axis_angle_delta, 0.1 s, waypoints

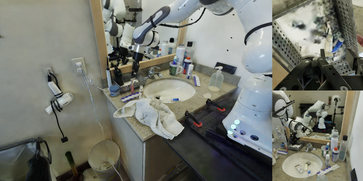R 674 143 95, -5 33 -94, -91 38 18, 42. Camera -99 616 512, 72 -46 -52, -55 -84 -1

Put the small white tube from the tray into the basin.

position: -0.2 0.1 -0.2; rotation: 0.31 0.01 -0.95 0.8; gripper: 4.2
